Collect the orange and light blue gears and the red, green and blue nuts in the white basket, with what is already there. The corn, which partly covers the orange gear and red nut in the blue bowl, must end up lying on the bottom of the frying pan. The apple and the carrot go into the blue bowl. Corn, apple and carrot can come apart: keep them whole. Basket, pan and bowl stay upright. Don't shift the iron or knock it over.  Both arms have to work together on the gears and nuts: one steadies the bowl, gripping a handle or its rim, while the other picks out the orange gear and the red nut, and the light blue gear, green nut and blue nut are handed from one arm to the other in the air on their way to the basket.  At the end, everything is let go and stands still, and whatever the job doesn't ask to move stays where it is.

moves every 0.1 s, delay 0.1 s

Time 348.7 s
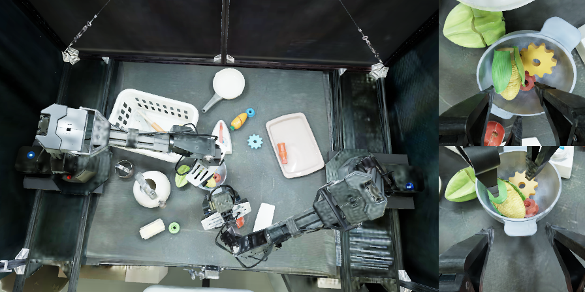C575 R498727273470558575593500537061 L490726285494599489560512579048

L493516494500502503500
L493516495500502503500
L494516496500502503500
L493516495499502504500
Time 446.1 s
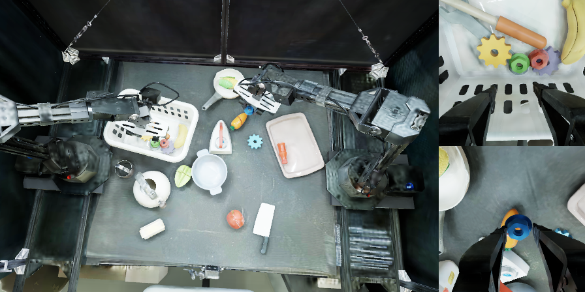C575 R525723340493600505586508449029 L442718315497600499597502476044

R482477473505491509490 L524471487504516487500
R486483481505493510490 L523478487505516486500
R488486485505495510490 L521482490505515486500
R489488485505495510490 L517485492505513487500
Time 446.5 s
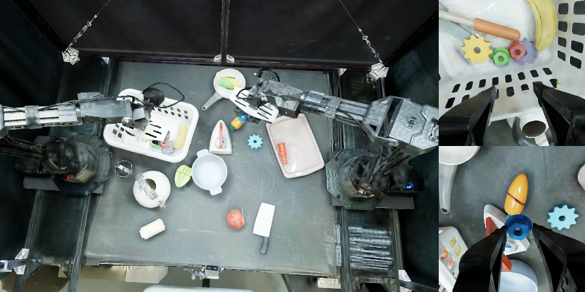C575 R520716332483598509588519458029 L447711311509600502592492461044

R489489485505495510490 L514488492505513487500
R488489485505495510490 L513489492505513487500
R489490485505495510490 L513489491505513488500
R489490485505495510490 L512489491506513488500
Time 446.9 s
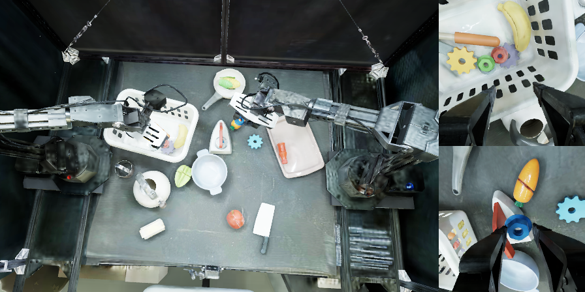C575 R517713328472595514587531463029 L451708309524597505584482449044

R488490484505495511490 L513489491506513488500
R489490485504495510490 L513490491506513488500
R489491485504495511490 L513490491506513488500
R488491484504495511490 L514490490506513488500
